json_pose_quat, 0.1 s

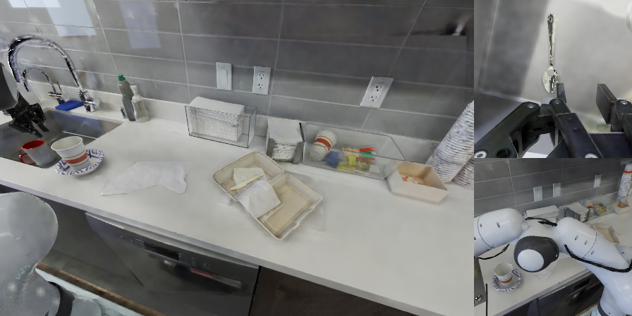R 450 646 237, 12 -5 -99, 94 33 10, 36. Camera 29 -363 682, 75 23 -62, 31 -95 3
{"arm": {"position": [0.450, 0.646, 0.237], "rotation": [0.064, 0.580, 0.812, 0.014], "gripper": 0.036}}

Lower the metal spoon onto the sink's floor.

{"arm": {"position": [0.447, 0.633, 0.244], "rotation": [0.043, 0.580, 0.814, 0.001]}}
